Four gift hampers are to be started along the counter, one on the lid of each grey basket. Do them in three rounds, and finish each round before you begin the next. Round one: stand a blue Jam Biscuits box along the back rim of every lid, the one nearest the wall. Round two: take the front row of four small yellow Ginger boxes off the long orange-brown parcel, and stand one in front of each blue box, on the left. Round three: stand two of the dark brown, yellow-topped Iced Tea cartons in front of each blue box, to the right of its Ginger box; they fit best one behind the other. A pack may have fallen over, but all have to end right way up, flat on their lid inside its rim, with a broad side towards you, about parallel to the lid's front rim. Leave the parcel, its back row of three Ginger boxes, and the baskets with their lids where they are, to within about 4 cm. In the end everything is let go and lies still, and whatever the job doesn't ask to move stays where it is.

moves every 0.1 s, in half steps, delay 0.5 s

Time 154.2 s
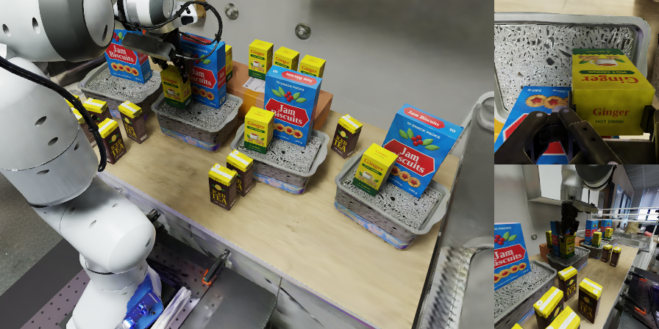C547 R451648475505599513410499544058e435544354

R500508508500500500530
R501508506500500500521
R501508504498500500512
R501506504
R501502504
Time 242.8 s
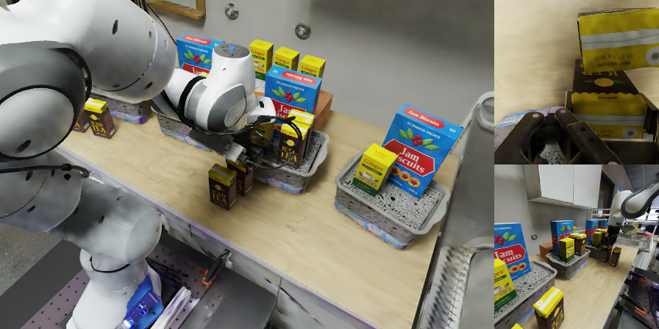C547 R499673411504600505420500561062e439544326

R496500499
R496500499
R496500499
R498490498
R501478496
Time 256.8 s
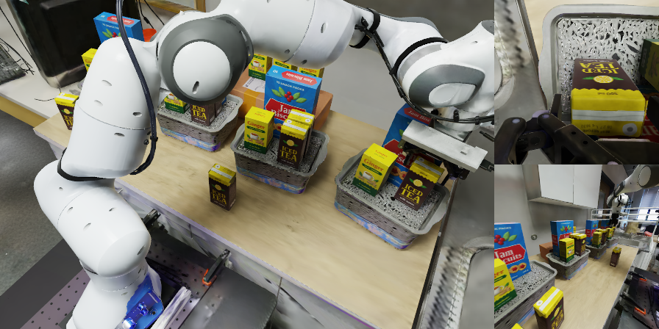C547 R605649385504600503426501567085e483564368

R386486511497496504500
R382500508497494504500
R384506509500494502500
R389508507500494500500
R390510510
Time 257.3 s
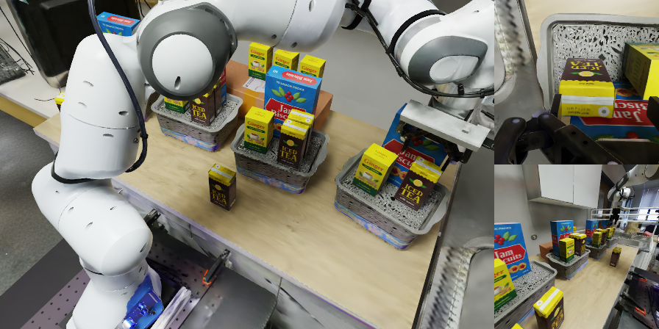C547 R598637386504600501425503566085e477559365

R390510510502494498500
R392512512502494498500
R391512514502494498500
R391512516502494498500
R393510516502494498500
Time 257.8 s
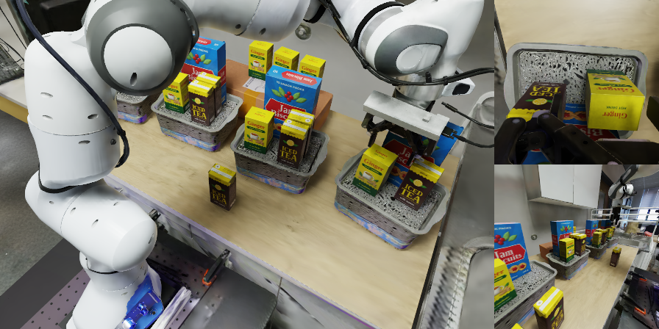C547 R580637388500600497423502563085e465550358

R395510517503494496500
R395510515503494496500
R397510515503494496500
R397510515503494496500
R399512516503494496500
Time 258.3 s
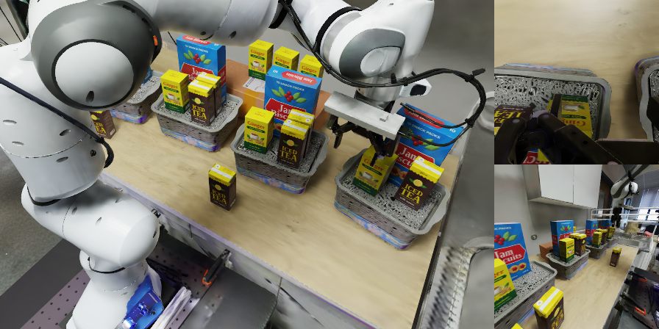C547 R561640390498600494421502561085e455545347

R402512514503494496500
R402512514502494498500
R402512514502494498500
R402512512
R400512510500496498500
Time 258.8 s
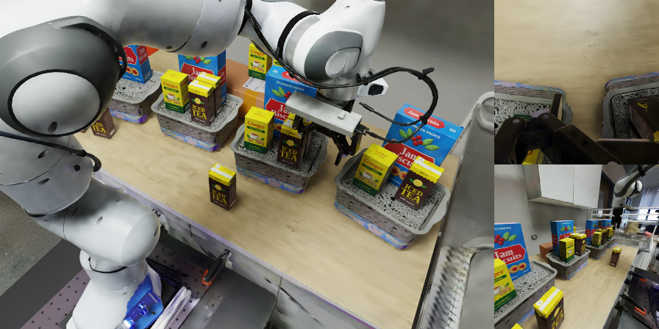C547 R543643392496600492419501558085e448544335

R400512510500496498500
R402512510500494498500
R401514508500494500500
R401514508
R403516506498496500500
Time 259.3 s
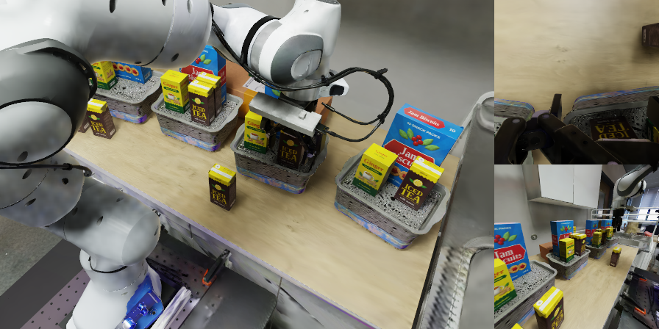C547 R525646395494599491417500556085e441544326

R405520506
R411522506500496500500
R424522506
R435520508502498500500
R453514509
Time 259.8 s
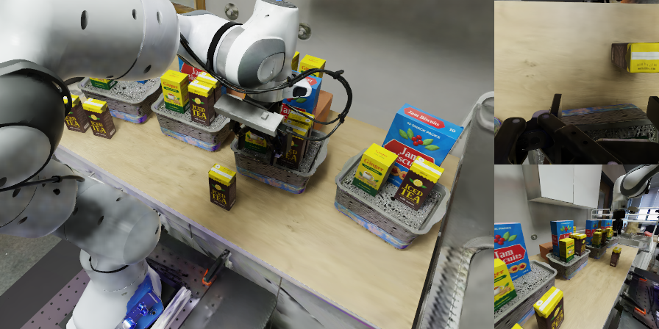C547 R507650397493599489415500553085e436545319

R465516512
R475518514
R481520513506500501500
R483520513506500501500
R485520515
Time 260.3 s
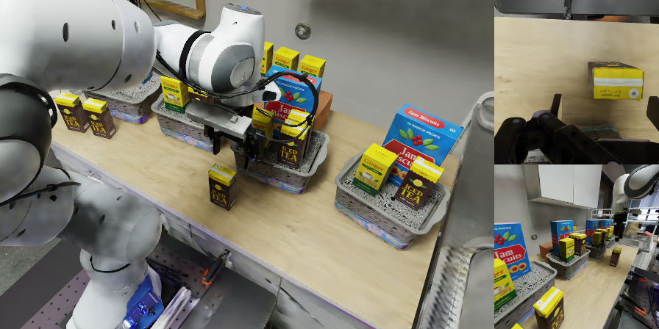C547 R493655397493599486414501551085e434547314

R487518516
R487520516
R489516516
R491512517
R493508517
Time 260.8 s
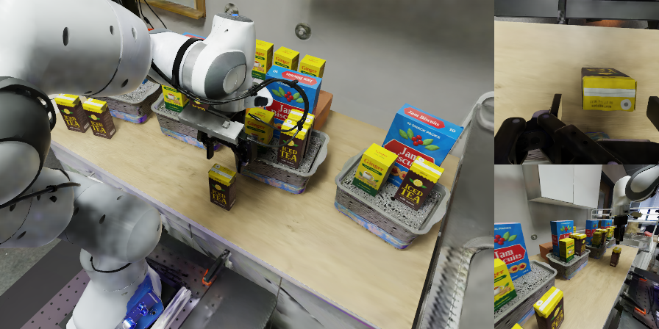C547 R490658397493599486413502550085e433547313

R495504517
R497502516
R495502513
R496502509
R499502506
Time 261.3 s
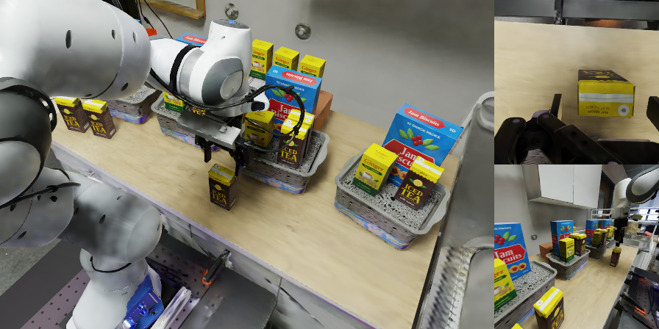C547 R489661397493599486413501550085e433547313

hold
hold
hold
hold
hold
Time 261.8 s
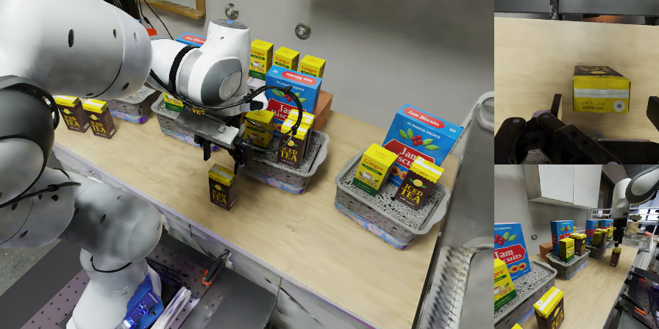C547 R488661399493599488414500550085e434547314

R502516498
R502532498
R500550498
R499562496
R499558496
R501550496
R503532496
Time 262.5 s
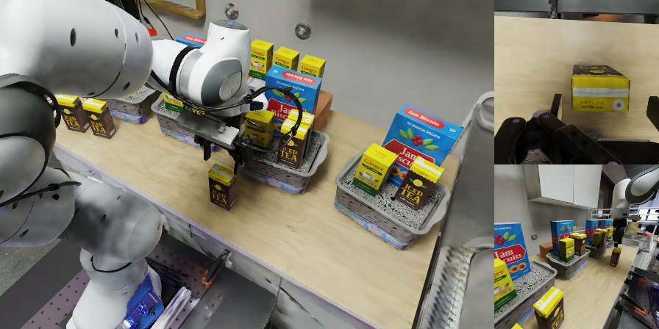C547 R488662399493599488414500551085e434546315

R503516496
R503506496500496500460
R501502496500496500460
R500500498500496500460
R500500498500496500460
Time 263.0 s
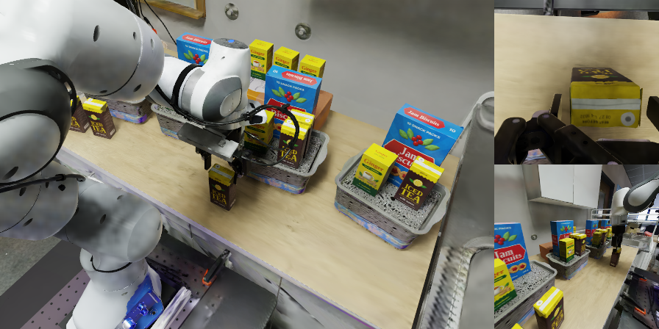C547 R488671399493599488414500551085e436545320

R500500498500496500460
R501502496500496500460
R501502496500496500460
R501502496500498500460
hold
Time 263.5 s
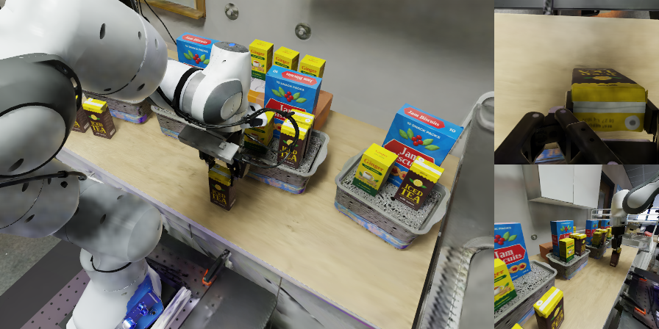C547 R488673399492599488414500552062e437545321

hold
hold
hold
R501490496
R503478496
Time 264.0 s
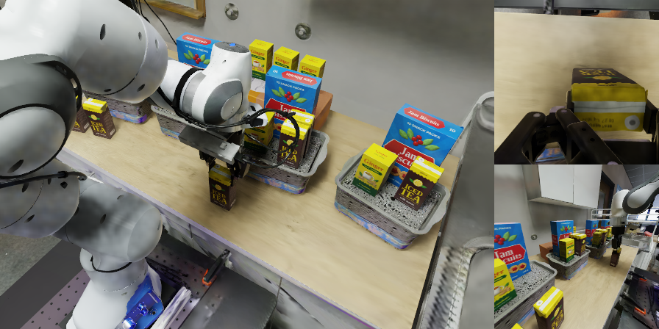C547 R488673399492599488414499551062e437545321

R514454492
R525432488
R552402481498502498490
R580382474
R596388465499504496490
R603404461498506498490
R599424460498506498490
R599438460496506499490
R601448462494506499490
R603454463492506499490
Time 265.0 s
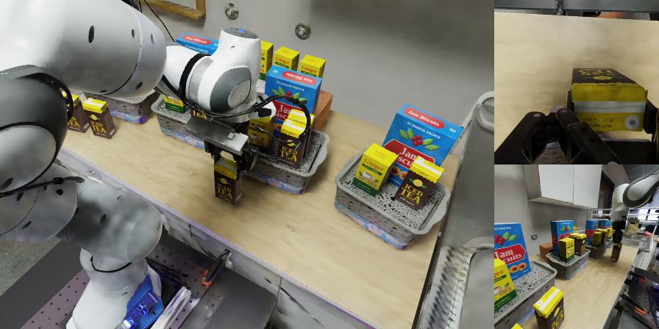C547 R494663398492599488414499551061e436546317

R607458463492504499490
R607460463490504498490
R607462463490504498490
R607462461490506498490
R609462462492506499490
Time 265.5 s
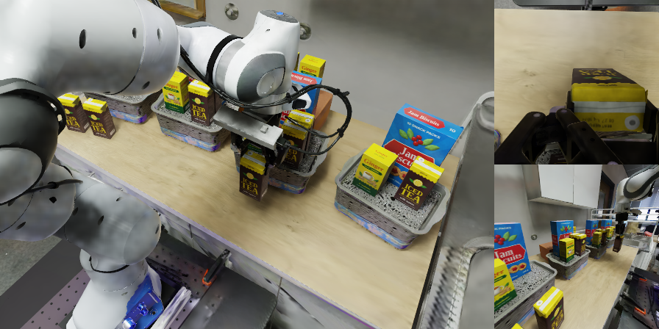C547 R510653392492599491416498554061e437546317

R607462463492506499490
R606462465494506501490
R604462467494506501490
R601464470495506503490
R601464474495506503490
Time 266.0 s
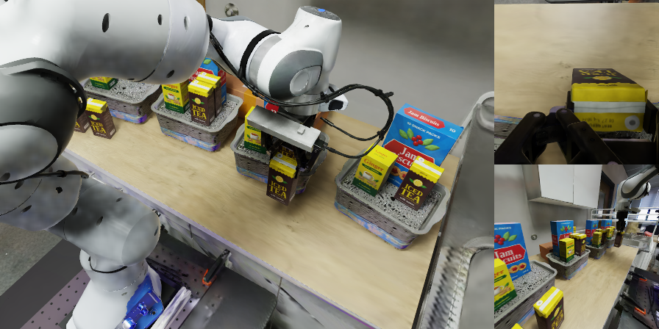C547 R527649387492599490417499556061e441544324

R602466477497506504490
R602466477497506504490
R604468477497506504490
R604468477497506504490
R604468479497506504490
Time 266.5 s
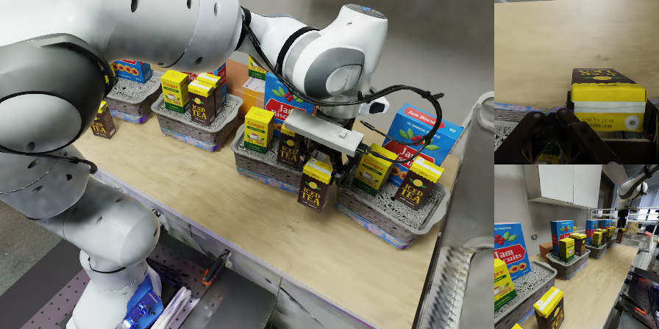C547 R544645380494599488419502558061e447544332

R605470483497506504490
R607472486497506504490
R606474488497506504490
R607480494497506504490
R606484500499506506490
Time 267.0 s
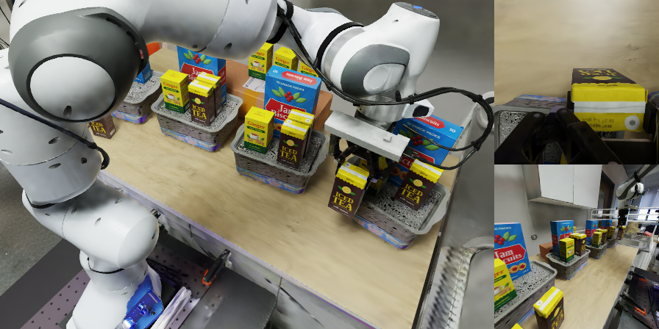C547 R561642374494599488421502561061e456545344

R583488503499504506490
R572494516
R561500524501502504490
R553500530503502505490
R548500527505502505490
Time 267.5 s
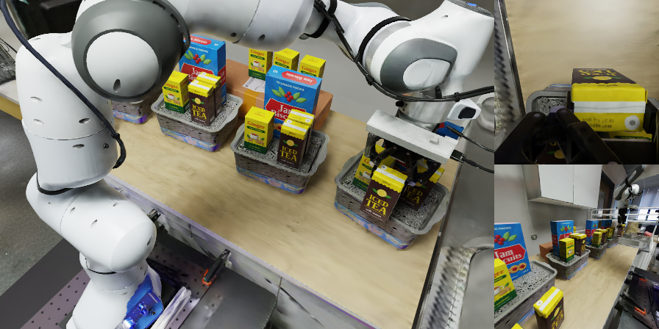C547 R578639370494599487423503564061e466550356

R537498521505502505490
R529500520505502505490
R523500519505502505490
R519502520506502503490
R518502522506500503490
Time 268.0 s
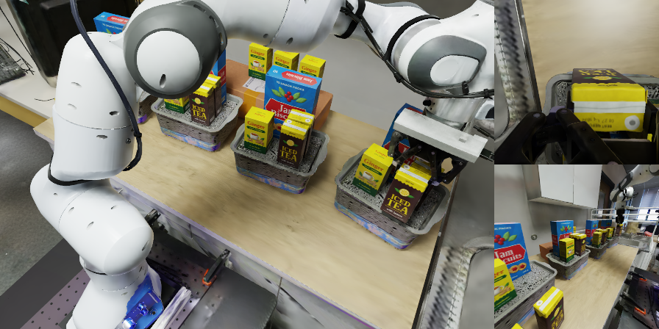C547 R590640371493599486424503565061e476558364

R516504521507500503490
R516504521507502503490
R513500517507502505490
R510498512505502505490
R506494509505500505490
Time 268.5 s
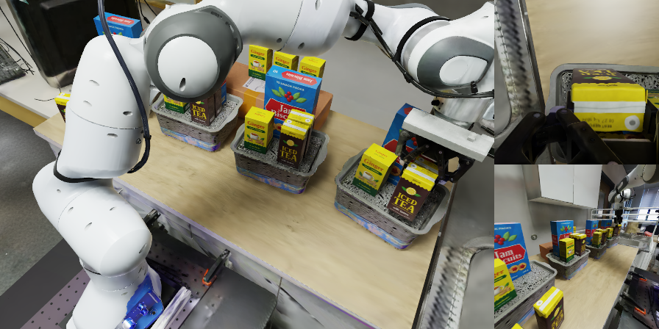C547 R594641373492599486425503566061e481562367

R504494511506500503490
R502494511506500503490
R502494511506500503490
R502494509506500503490
R501496504
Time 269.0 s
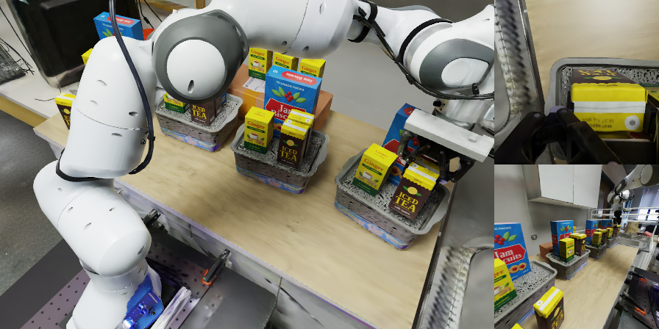C547 R596643375492599487425503566061e483563368

hold
hold
hold
hold
hold
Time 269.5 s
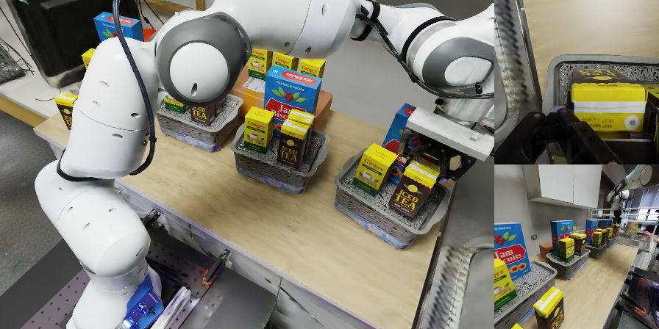C547 R596642376491599489425501566061e484564367

hold
hold
hold
R503502505500502502490
R509506508498504502490
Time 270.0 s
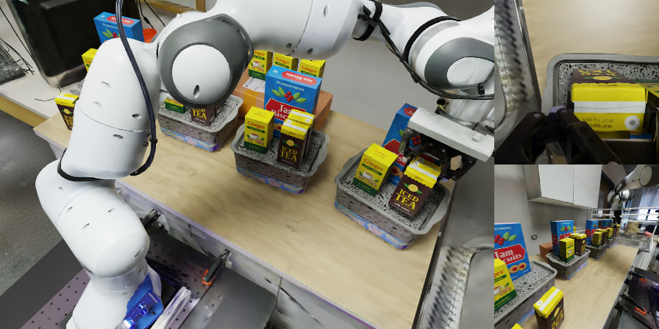C547 R596642376491599489425500566061e484564367

R509514508
R509522506
R506526501
R504518501
R506516501
R506516501
R506518501
R508520501
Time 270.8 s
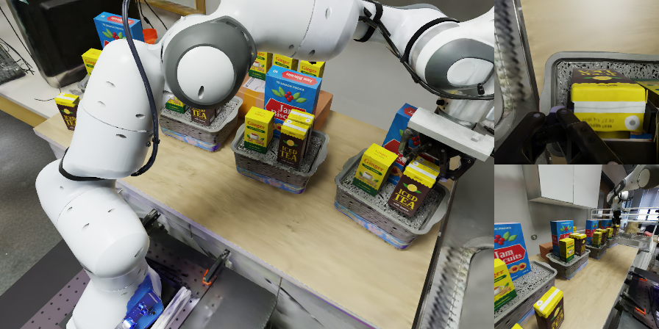C547 R597644377490599489425499566061e485566368

R508518501
R506514499
R506510499
R504506501
R504506501
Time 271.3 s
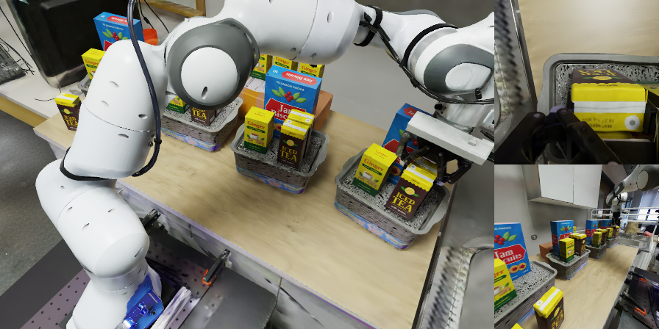C547 R596647377488599488425499566061e486567369

R504506501
R502506500
R498504500
hold
R496498501
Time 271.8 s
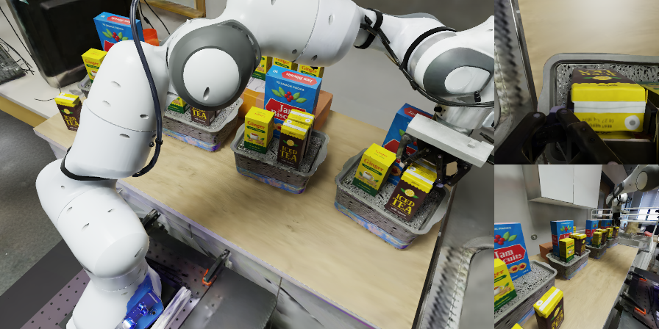C547 R597648377488599488425499566061e487567369

R496496501
R496496501
R496496501
R496496499
hold
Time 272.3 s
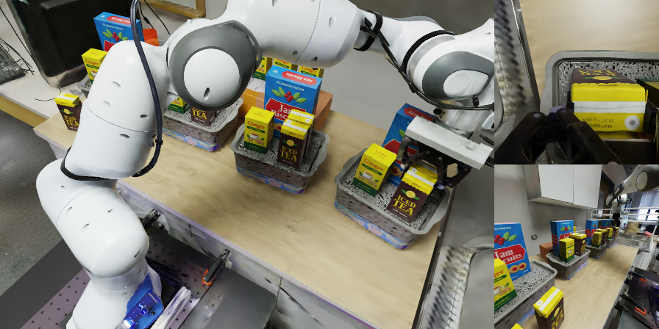C547 R598649377490599488426500567061e487567369

hold
hold
hold
hold
R502502500500498500524
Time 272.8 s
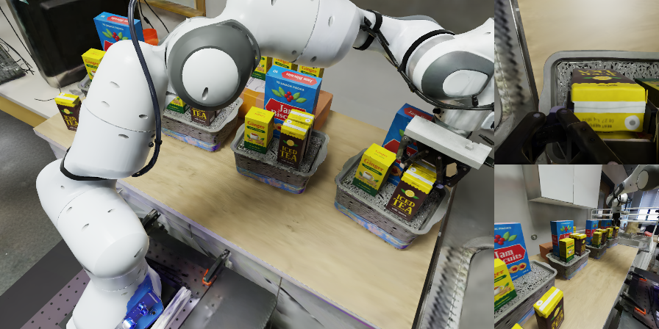C547 R597649377490599489426500567061e486567369

R502500500500498500524
R502500498500498500524
R500500498500500500517
R500504498498500502507
R500508498
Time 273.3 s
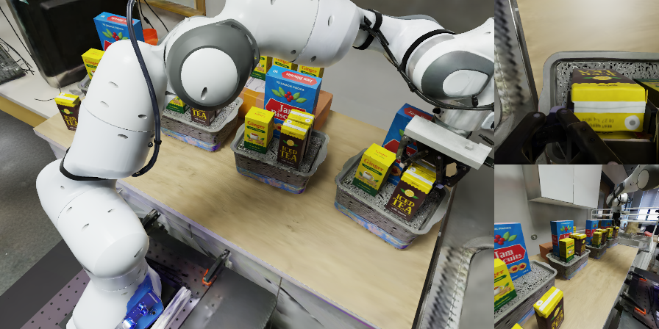C547 R597648377490599489426500567061e486566368

R500508498
R500508498
R501508496
R501506496
R501504496
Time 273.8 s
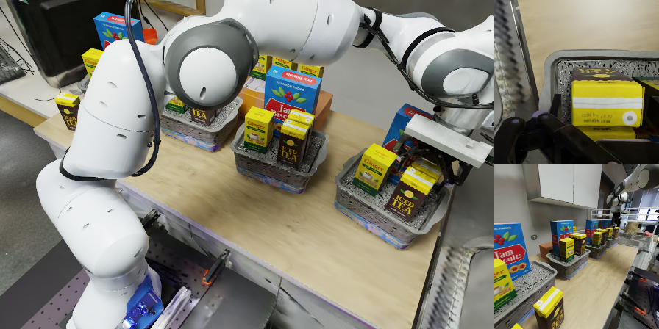C547 R597648378490599490426500567085e486566368

hold
R500486498
R502472498
R496448501
R489428504500498498500
R465424514
R441426521503496496500
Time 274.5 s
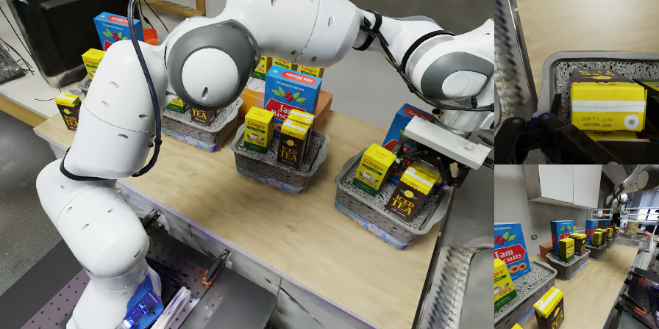C547 R597649378489599489426500567085e486567368

R414444533505496497493
R395464539505496497493
R387480540506496499495
R385492539507496497500
R385500537509496496500
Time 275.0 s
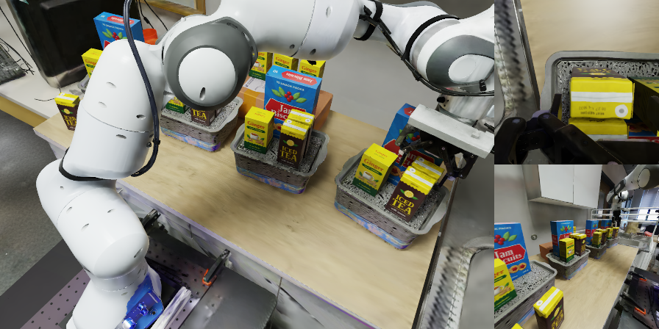C547 R596641378490599488425500566085e484565367

R387504536509496496500
R385506537511494496500
R385508539511494496500
R387508540511494494500
R387508540509494494500
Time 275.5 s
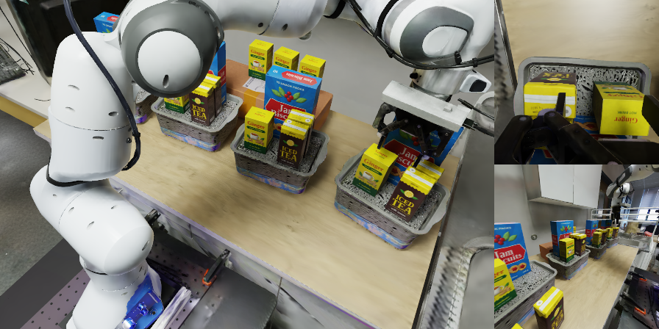C547 R582634385491599488423501564078e473555363

R387508540509494494500
R389508538511496494500
R389510538511496494500
R389510536511496496500
R391510536511494496500
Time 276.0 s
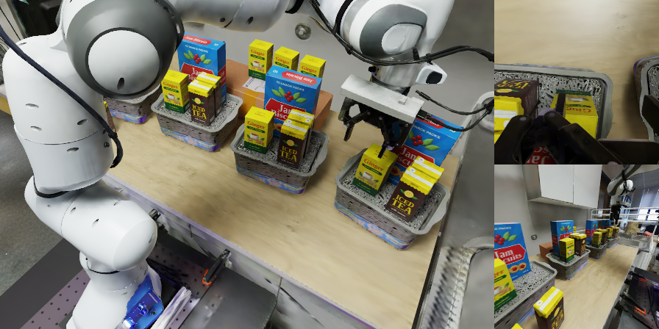C547 R565635391492599490421500561078e461548354

R391510536511494494500
R393510537509494494500
R394510535509496494500
R393512537509496496500
R395512537511496496500
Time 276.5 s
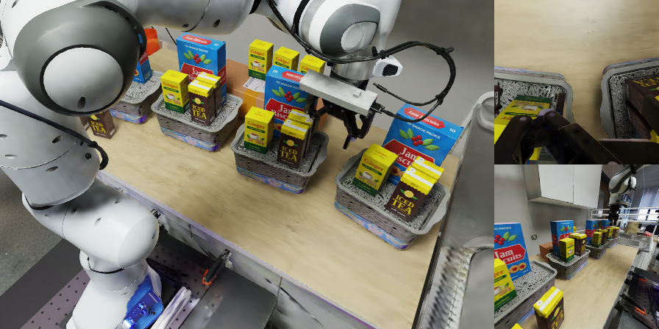C547 R548636399493599492419499559078e451544343

R398512536511496496500
R398512536509496494500
R398512536509494494500
R400512536509494494500
R400514536509496496500
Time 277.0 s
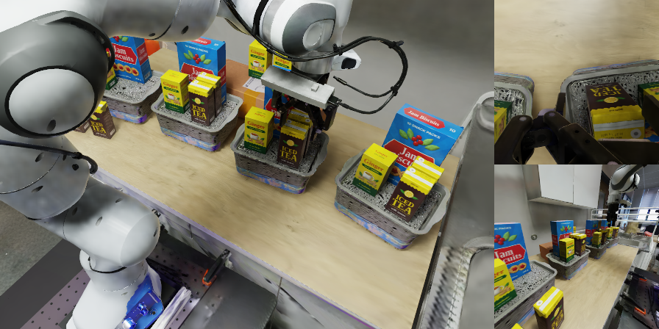C547 R530637406495600495417499556078e444543334

R400514534509496496500
R400514534511496496500
R400514536511496496500
R397514537511496498500
R397512537511496498500
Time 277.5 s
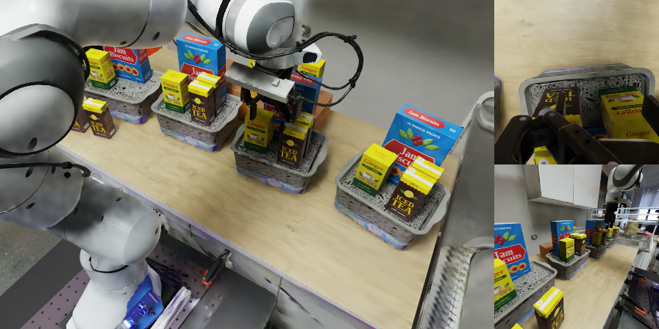C547 R514638413497600497415499552078e439544327

R395512539512498500500
R393512541512498500500
R393514539512498502500
R393514539512498502500
R393514539511498504500
